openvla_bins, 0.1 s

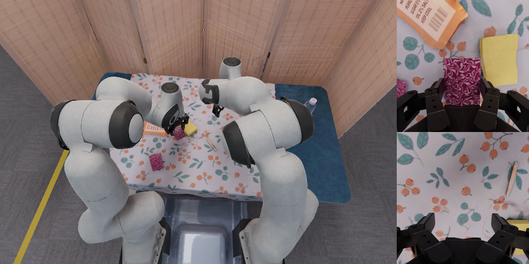R 131 -107 1189, 0 51 86, -76 56 -33, 85. L -107 -8 1194, 1 51 86, 84 -48 27, 52. Camera 1105, 0 -51 -86

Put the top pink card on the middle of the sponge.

128 128 128 128 128 128 254 132 124 130 128 127 126 150
